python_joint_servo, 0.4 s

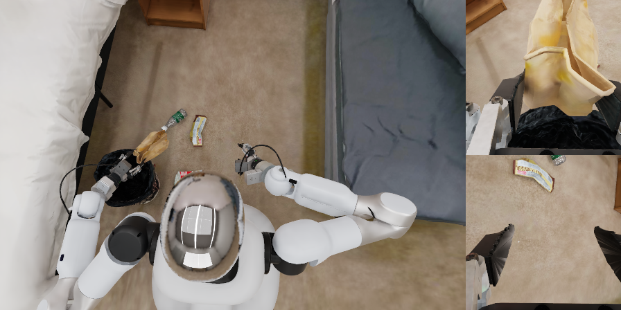R joints -5 22 -62 137 2 -39 -12, 372 -56 369, 55 48 -69, 74 11 66, 72. L joints 124 -54 -69 -119 -20 -3 32, 326 379 355, 81 -32 -49, -51 -80 -32, 56. Camera 26 -42 1438, 29 1 -96, 8 -100 1
right.servo_j([-0.090, 0.385, -1.076, 2.383, 0.028, -0.679, -0.213])
right.gripper.move(0.072)
left.servo_j([2.157, -0.945, -1.208, -2.081, -0.350, -0.048, 0.553])
left.gripper.move(0.056)

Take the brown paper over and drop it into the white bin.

right.gripper.move(0.073)
left.servo_j([2.257, -1.021, -1.354, -2.083, -0.480, 0.017, 0.628])
left.gripper.move(0.016)
